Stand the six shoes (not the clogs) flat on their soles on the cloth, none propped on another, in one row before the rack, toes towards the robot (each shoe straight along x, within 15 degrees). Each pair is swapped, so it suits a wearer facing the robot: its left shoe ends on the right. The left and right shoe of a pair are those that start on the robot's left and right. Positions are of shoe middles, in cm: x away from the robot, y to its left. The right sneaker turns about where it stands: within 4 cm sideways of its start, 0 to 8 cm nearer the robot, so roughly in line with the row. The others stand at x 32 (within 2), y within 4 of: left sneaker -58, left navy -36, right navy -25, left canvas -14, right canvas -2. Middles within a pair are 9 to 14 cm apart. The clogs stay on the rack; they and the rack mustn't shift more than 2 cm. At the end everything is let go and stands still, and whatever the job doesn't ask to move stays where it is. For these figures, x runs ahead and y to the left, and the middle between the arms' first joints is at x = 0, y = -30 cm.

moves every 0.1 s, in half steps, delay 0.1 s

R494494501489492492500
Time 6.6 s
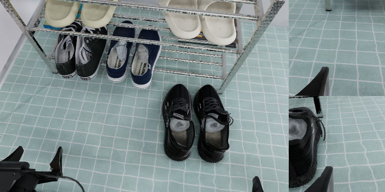C562 R585644258513538591599504484100 L429645281499541591600505498100

R488486502477484485500
R484480503468478479492
R485478505465474473492
R485482507465474471491
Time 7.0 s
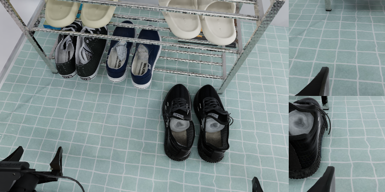C562 R583641258509547588600497492095 L429645281499541591600505498100

R483484509465472473495
R484486511467470473493
R484486513467468473495
R484488515468468475494
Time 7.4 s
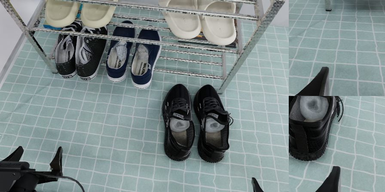C562 R580638260503562579598484509085 L429645281499541591600505498100

R481490517468466477500
R479492518468466481494
R477492520468466481495
R475494520469464483493
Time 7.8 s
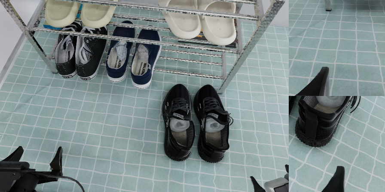C562 R577636263499574567592474530078 L429645281499541591600505498100

R473496523469462483495
R473498523471460483494
R474500525471462484500
R472502525471460484493
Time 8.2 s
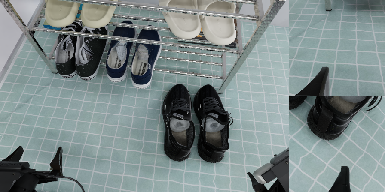C562 R574634266494584554581472552070 L429645281499541591600505498100

R470504525471460486495
R467508524471460486494
R467510524472460488500
R467512524472458490494
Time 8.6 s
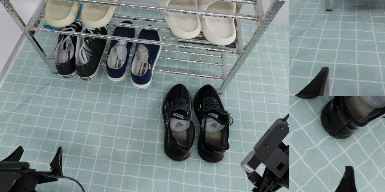C562 R570634271492592539566476571062 L429645281499541591600505498100

R467514524472458490495
R465518522470456491493
R465518522472458492495
R467520520473460494494
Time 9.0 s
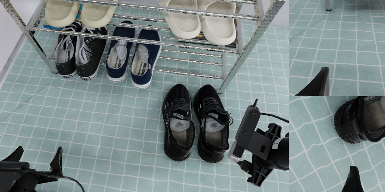C562 R565637276490597522546485587054 L429645281499541591600505498100

R470520515477464496500
R473518510479470495500
R483512505486480498500
R486510502488484498495
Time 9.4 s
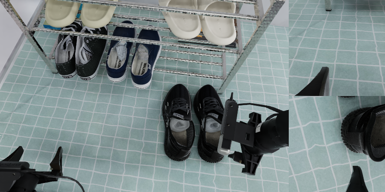C562 R561639280490599510529493595050 L429645281499541591600505498100

R486510502488484500495
R484512503488482500500
R482512503486482500500
R482512503486482498500
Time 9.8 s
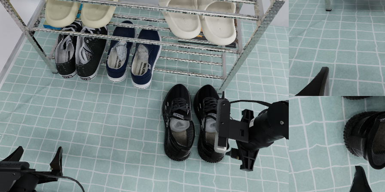C562 R559640281490599505522497598045 L429645281499541591600505498100

R486510502488486500500
R492508499492490499500
R495506497494494501500
R495504495494496501500
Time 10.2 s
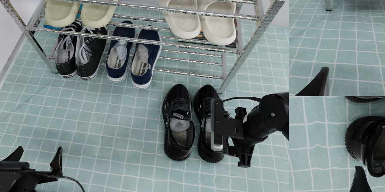C562 R557641282490600501516501599045 L429645281499541591600505498100

R495504495
R497504494
R497504496
R497502496
R497502494
R497504494
R497504496
R497504496
R497504496
R497504496
R492528491494496501500
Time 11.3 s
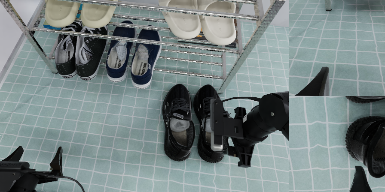C562 R557642282490599500515501599045 L429645281499541591600505499100

R488550488494494501500
R488566490496496501500
R487570496
R488568502
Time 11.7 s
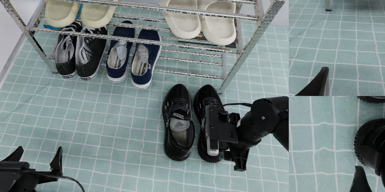C562 R556649280490599496513505599045 L429645281499541591600505499100

R488566502
R492546503
R496524501
R498510502500500500460
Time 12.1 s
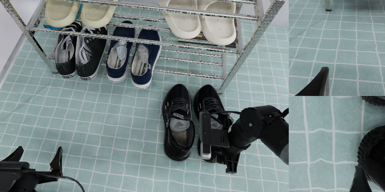C562 R555657280490599496513505599045 L429645281499541591600505499100

R498506500500500500460
R498506500500500500470
R498504500500498500482
R498504500500500500483
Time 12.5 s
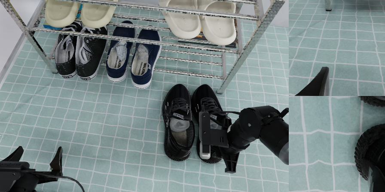C562 R555658280490599496513505599019 L429645281499541591600505499100

R498504498500500500483
R498490498
R499478496
R498460486
R497444480
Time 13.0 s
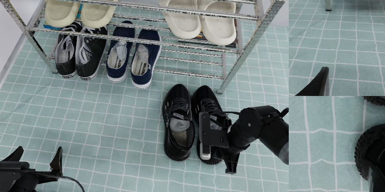C562 R555657279490599494512507599019 L429645281499541591600505499100

R495426472506500501490
R496418464508500501490
R498438476508500501490
R501462492508500501490
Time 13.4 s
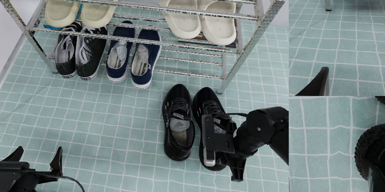C562 R554648273490599493512508599019 L429645281499541591600505499100

R501480504508500501490
R502486510508500501490
R502486510508500501490
R502486510508500501490
R500486510508500501490
R500486510508500501490
R500486510508500501490
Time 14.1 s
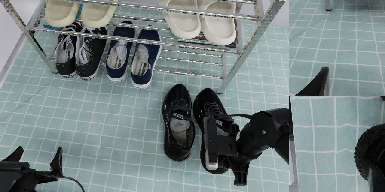C562 R554646272490599492512509599019 L429645281499541591600505499100

R501488508508500499490
R501488508508500499490
R501490508506502499490
R501490508506502501490
R501490508506500501490
R501490508506500499490
R501490508506500499490
R501490508506500499490
R501490508506500501490
R501490508506500501490
R500490512506516499490
R496492515506532497490
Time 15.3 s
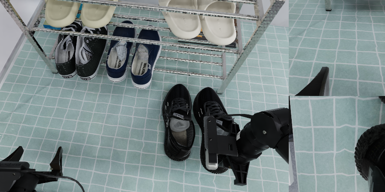C562 R554646272489599493512508599019 L429645281499541591600505499100

R495492517504546497490
R495492521506550497490
R494492525506550497490
R494492527508550497490
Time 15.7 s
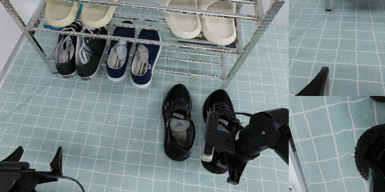C562 R553646272490599493535510593019 L429645281499541591600505499100

R495494529508550497490
R497496529506550497490
R497496529506550499490
R497496529506550499490
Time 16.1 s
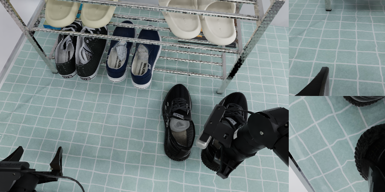C562 R552645274490599496559509580018 L429645281499541591600505499100

R497498531506550497490
R497498531506550497490
R499498533506550497490
R500498535506548497490
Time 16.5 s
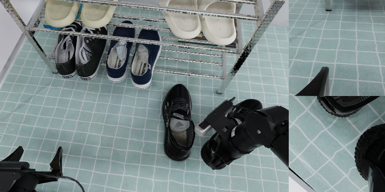C562 R551645277491600498579509560018 L429645281499541591600505499100

R502498536506548497490
R502498536506548497490
R502498538506550497490
R504498538504550497490
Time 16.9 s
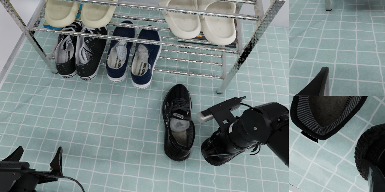C562 R551645280492600500593508537018 L429645281499541591600505499100

R505498540504550497490
R507498541506550497490
R509498543506550497490
R509498543506550497490
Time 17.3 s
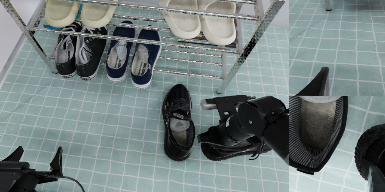C562 R550646285493600502599507510018 L429645281499541591600505499100

R509498543504552497490
R511498545504552497490
R513500544504552497490
R517500544503552495490
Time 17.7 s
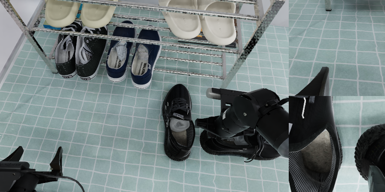C562 R550646291494600503598506482018 L429645281499541591600505499100

R519500541503554495490
R521500541503554495490
R521500539504554497490
R522502537501554496490
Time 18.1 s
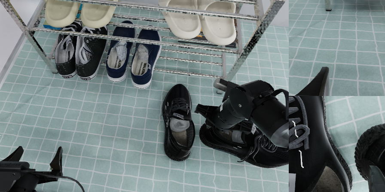C562 R551646297496600506589506455018 L429645281499541591600505499100

R522502535501554496490
R522502533501554496490
R521502529501554496490
R522502525499554496490
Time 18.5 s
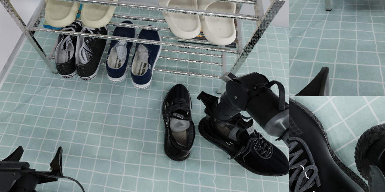C562 R552647303498600508572507431018 L429645281499541591600505499100

R524502522499554496490
R524502520499554496490
R523502518499554496490
R523504516499554496490
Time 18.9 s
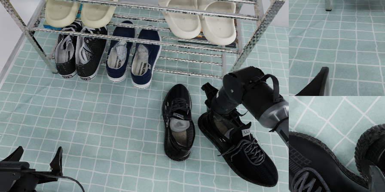C562 R553647308500600509549507413018 L429645281499541591600505499100

R523504515499554496490
R522504513499554496490
R524506512499554496490
R524508512499554496490
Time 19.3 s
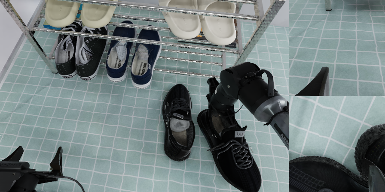C562 R554648311502600509523508403018 L429645281499541591600505499100

R522510513499552496490
R523512515499550496490
R521516517499542496490
R522520521502536498490
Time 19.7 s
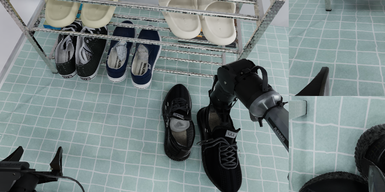C562 R556650314504600508495509400018 L429645281499541591600505499100

R521524527499522496490
R520524533499512496490
R517518528501506496490
R516514524
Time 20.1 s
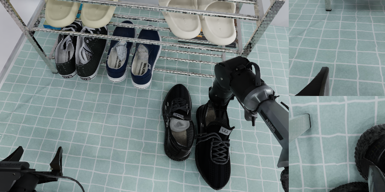C562 R557655318506600507484508402018 L429645281499541591600505499100

R514512524
R514510524
R514510522
R513506516
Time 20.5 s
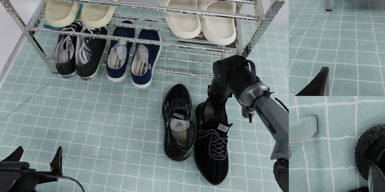C562 R557657321506600507483508402018 L429645281499541591600505499100

R512508510
R513514506499500496490
R513520504
R513522504497500494490
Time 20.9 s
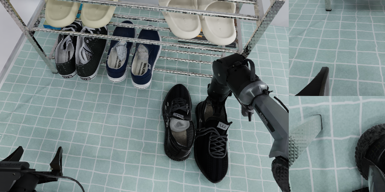C562 R557657322506600508482509402018 L429645281499541591600505499100

R512522502495500495528
R512522502497500494528
R514520502497500496521
R512512502
R512510500
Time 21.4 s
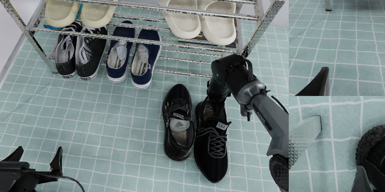C562 R558659323506600507482508402044 L429645281499541591600505499100

R512510498
R512510498
R512510498
R512510498
R510510498
R510508498
R506506499
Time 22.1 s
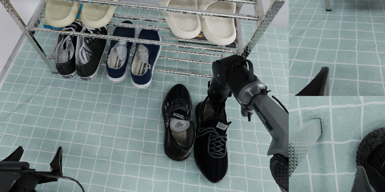C562 R558659323507600507482508402044 L429645281499541591600505499100

R506506499
R506506499
R504506499
R504504501
R504504501
R504504499
R504504501
R504504501
R504504499
R504504501
R504482499
R502460498502500498500
R499426494512500500500
R496398487520498501500
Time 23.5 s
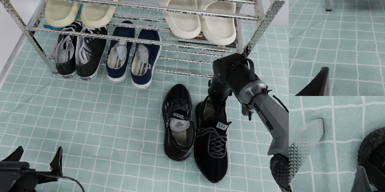C562 R558657323506599508482509402044 L429645281499541591600505499100

R485398470519490503500
R474420454512480502500
R461452435502468500500
R451470427496460499500
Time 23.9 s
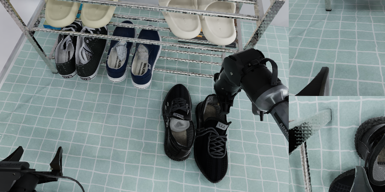C562 R557642319504598518488519402044 L429645281499541591600505499100

R461484448496470499500
R459492446494468501500
R453498437492466501500
R458498442492470501500
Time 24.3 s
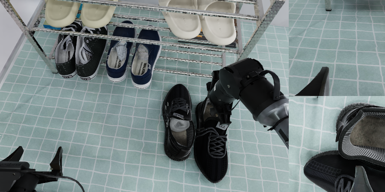C562 R550640310502599517507517402044 L429645281499541591600505499100

R449500439492468501500
R447504434490464502500
R451504439492468501500
R449506437490466502500
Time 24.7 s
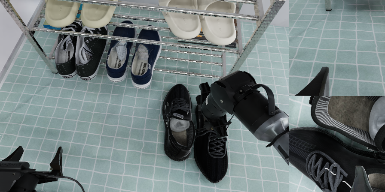C562 R543641301499599512525512404044 L429645281499541591600505499100

R451506439492468501500
R452506441492468501500
R467502457494478503500
R472502464494482503500
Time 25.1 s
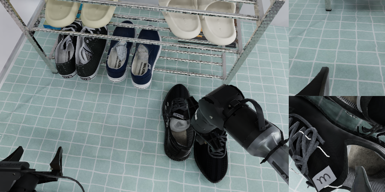C562 R536642292498600508542508409044 L429645281499541591600505499100

R474502466494484503500
R474502468496484503500
R477500469496486503500
R480500475496488503500
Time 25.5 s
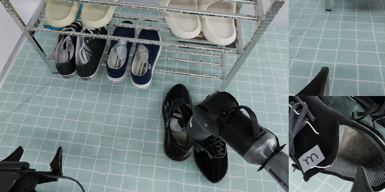C562 R533643287497600505549506413044 L429645281499541591600505499100

R482500477496490503500
R482500479496492501500
R484498478498492500500
R484498478498492502500
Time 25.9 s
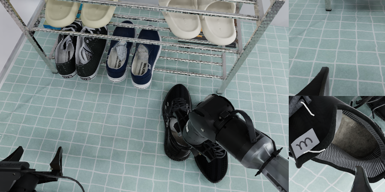C562 R530643285496600503553505416044 L429645281499541591600505499100

R487498482498494502500
R492498487500452500500
R494496491502410498500
R494496491501378496500
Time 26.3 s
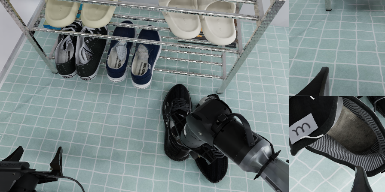C562 R529644283496600502565504424044 L429645281499541591600505499100

R495496493503368495500
R497496492504366497500
R499496496502366498500
R499496494501366496500
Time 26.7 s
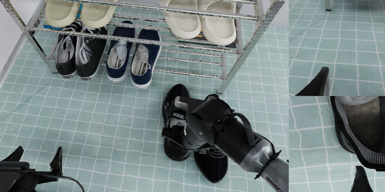C562 R529644282497600501599503488044 L429645281499541591600505499100

R499496494503366495500
R497496496503366495500
R497496496501366496500
R497498496501366496500
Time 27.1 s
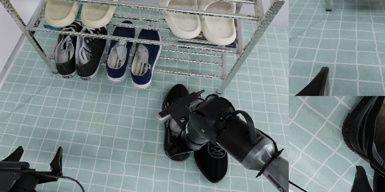C562 R529643282498600502580500560044 L429645281499541591600505499100

R497500496501366496500
R497502496499410496500
R498500498498454498500
R498500498496488501500
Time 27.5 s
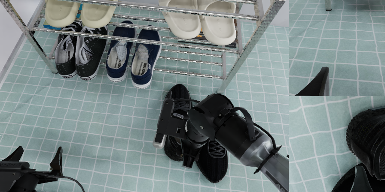C562 R530643282499600503527498596044 L429645281499541591600505499100

hold
R497500496
R497500496
R497500496
